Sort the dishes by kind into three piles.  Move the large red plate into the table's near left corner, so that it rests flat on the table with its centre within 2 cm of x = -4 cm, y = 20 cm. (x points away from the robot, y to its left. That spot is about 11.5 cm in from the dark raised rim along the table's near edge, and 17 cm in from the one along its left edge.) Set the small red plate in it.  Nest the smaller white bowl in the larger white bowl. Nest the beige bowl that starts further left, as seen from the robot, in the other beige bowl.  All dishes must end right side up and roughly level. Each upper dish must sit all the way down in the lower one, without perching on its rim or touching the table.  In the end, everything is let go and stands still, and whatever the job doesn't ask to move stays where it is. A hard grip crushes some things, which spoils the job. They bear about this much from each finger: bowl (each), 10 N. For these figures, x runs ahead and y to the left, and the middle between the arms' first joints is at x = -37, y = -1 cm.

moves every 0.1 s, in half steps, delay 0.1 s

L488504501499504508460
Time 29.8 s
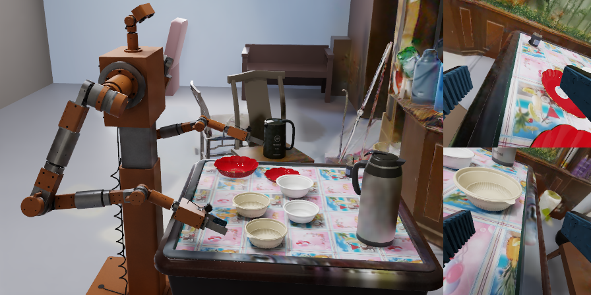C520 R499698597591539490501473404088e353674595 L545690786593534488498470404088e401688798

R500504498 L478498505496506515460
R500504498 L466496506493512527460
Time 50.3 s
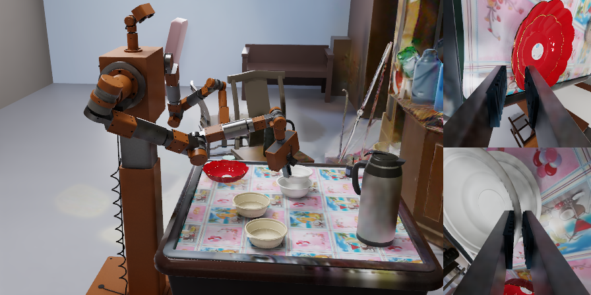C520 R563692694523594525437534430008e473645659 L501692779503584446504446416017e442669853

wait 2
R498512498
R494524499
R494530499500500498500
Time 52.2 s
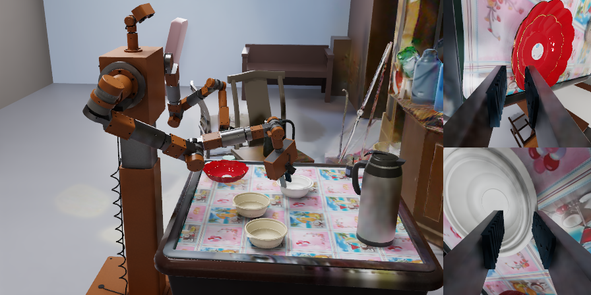C520 R561700693524594525438535430028e470650657 L501692779503584446504446416017e442669853

R461454456502496500500
R435454431502492500500
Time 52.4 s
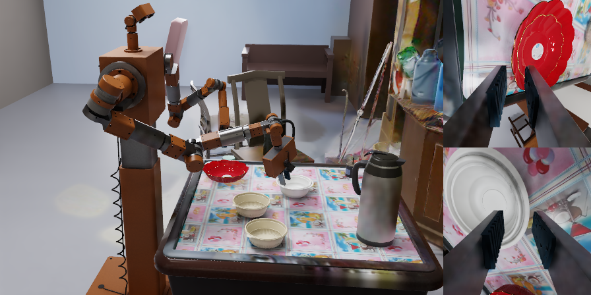C520 R558694689524593527439536429028e468653657 L501692779503584446504446416017e442669853

R422472417504486498500
R417484409506480497500e463566442
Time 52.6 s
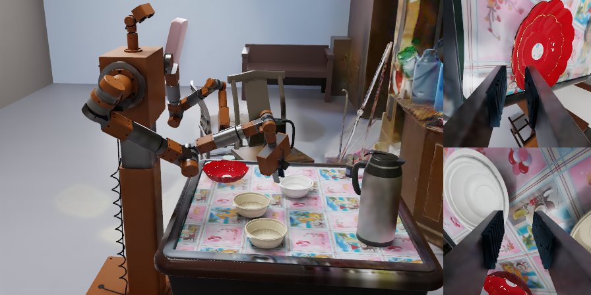C520 R549690681523593529443537427028e464658654 L501692779503584446504446416017e442669853

R414500403504478498500e465566430
R415508399502476498500
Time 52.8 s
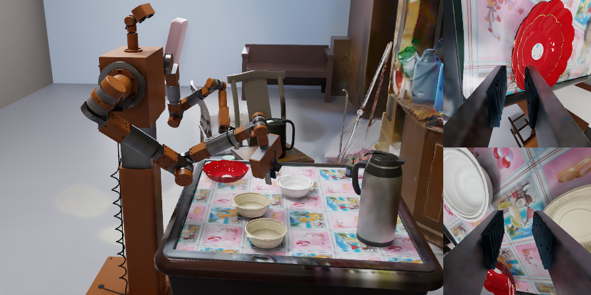C520 R540690671521592532450539423028e460665647 L501692779503584446504446416017e442669853

R416516405504476500500
R420522407504478500500
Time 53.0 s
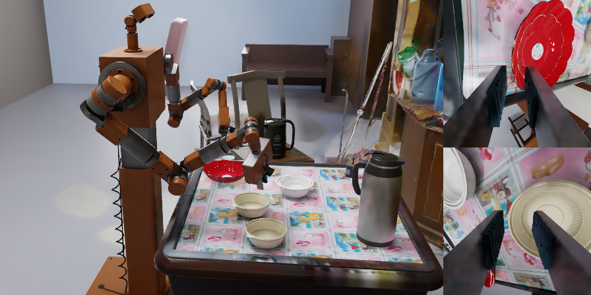C520 R531691661518592536458540419028e456670641 L501692779503584446504446416017e442669853

R434526421504484500500
R446528436502490498500
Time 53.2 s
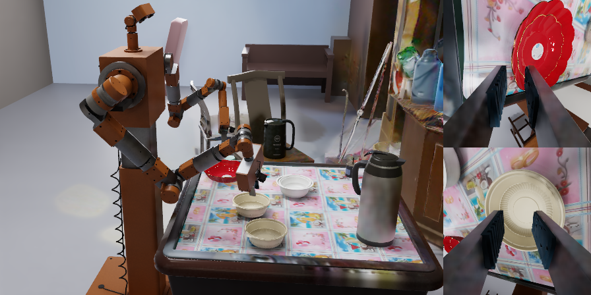C520 R524694653516591538464542417028e452675635 L501692779503584446504446416017e442669853

R465524460
R477520475
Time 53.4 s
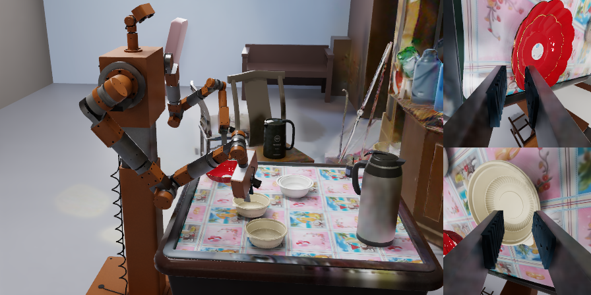C520 R519697647516591538465542416028e449677632 L501692779503584446504446416017e442669853

R489510489
R498502496
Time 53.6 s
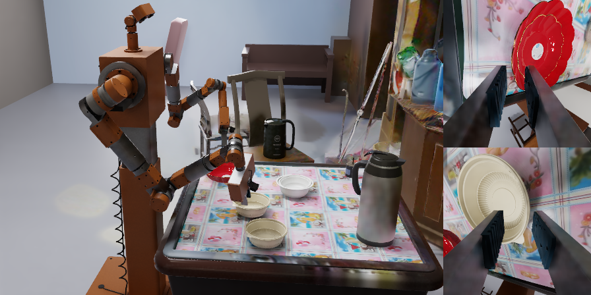C520 R518697647516591539466542416028e447678631 L501692779503584446504446416017e442669853

hold
hold
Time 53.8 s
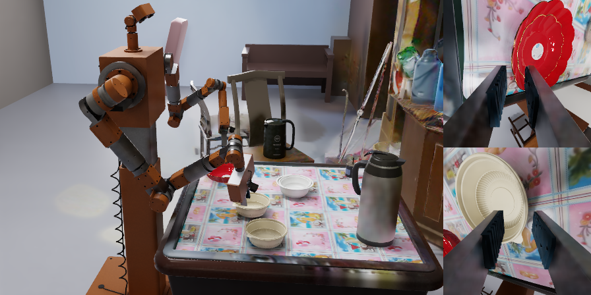C520 R518697647516591539466542416028e447678631 L501692779503584446504446416017e442669853

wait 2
R498514498
R498526496
R498534500
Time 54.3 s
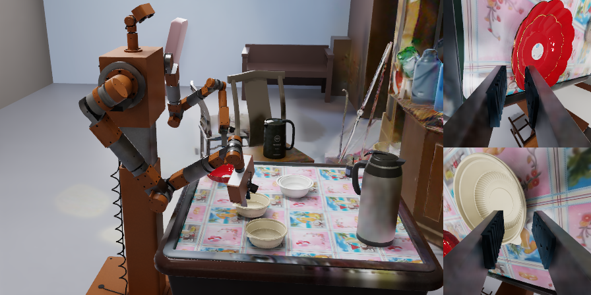C520 R518700646516591539466542416028e446679631 L501692779503584446504446416017e442669853

R499536506
R499530510
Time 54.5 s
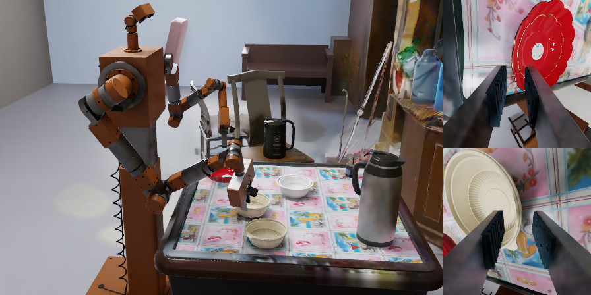C520 R518703646516591539466542416028e444680631 L501692779503584446504446416017e442669853

R501524510
R503518506
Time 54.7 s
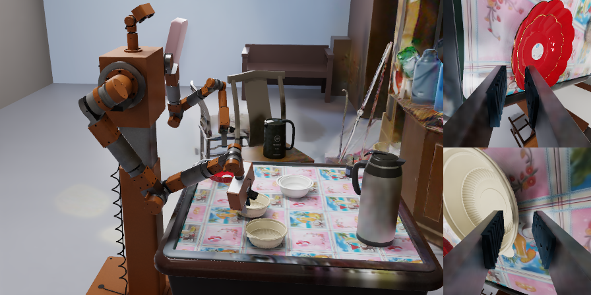C520 R519706647516591539466542416028e442681631 L501692779503584446504446416017e442669853

R500512504
R500506502
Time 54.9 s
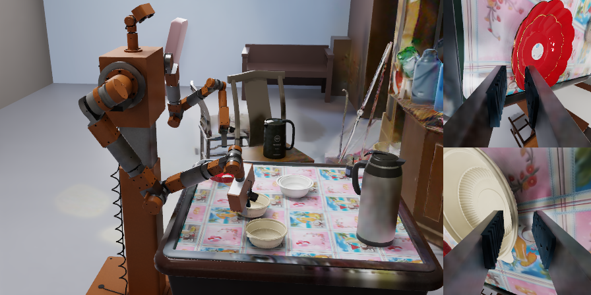C520 R519707647516591539465542416028e442681631 L501692779503584446504446416017e442669853

hold
hold
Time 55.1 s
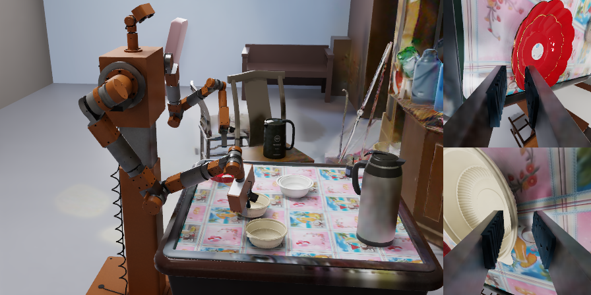C520 R519708647516591539465542416028e442681631 L501692779503584446504446416017e442669853

hold
R500500500498500502478
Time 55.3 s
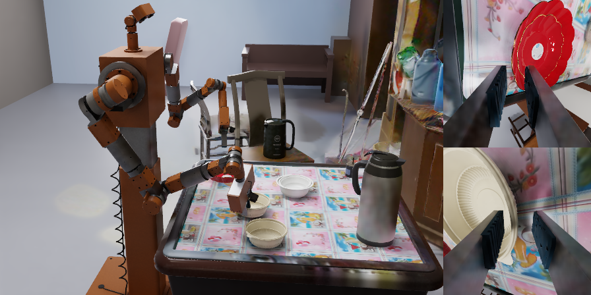C520 R519708647516591539465542416028e442681631 L501692779503584446504446416017e442669853

R500500502498500502478
R498500502500500500487
